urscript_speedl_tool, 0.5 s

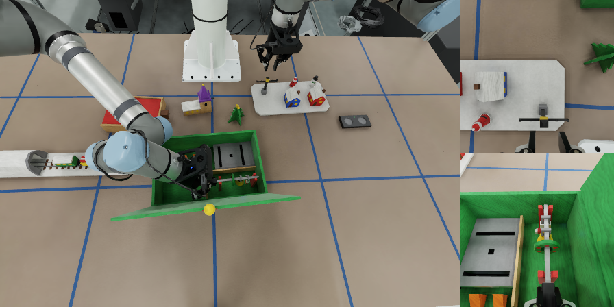R -31 623 186, 52 85 6, 11 0 -99, 17. L 180 554 617, 0 100 1, -99 0 -11, 32. Camera 707, 4 91 42, 100 -5 0

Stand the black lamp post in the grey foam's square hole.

speedl(in_tool([0.000, 0.000, 0.000, 0.00, 0.00, 0.00]), a=5) # right
rq_move(255) # right
speedl(in_tool([0.001, -0.001, 0.033, 0.00, 0.00, 0.00]), a=5) # left
rq_move(162) # left
